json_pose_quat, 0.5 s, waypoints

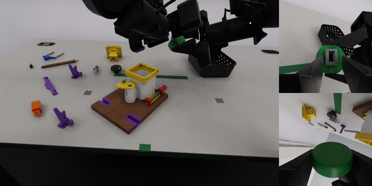R 357 -103 150, 31 88 -37, -92 18 -35, 53. L 338 -81 174, 72 -55 -42, -33 -81 49, 30. Camera -110 -2 301, 80 2 -60, 4 -100 2
{"right": {"position": [0.357, -0.103, 0.150], "rotation": [0.512, -0.599, 0.570, 0.231], "gripper": 0.053}, "left": {"position": [0.338, -0.081, 0.174], "rotation": [0.308, 0.842, -0.036, 0.441], "gripper": 0.030}}

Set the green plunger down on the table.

{"right": {"gripper": 0.041}, "left": {"position": [0.349, -0.091, 0.167], "rotation": [0.302, 0.844, -0.034, 0.443]}}
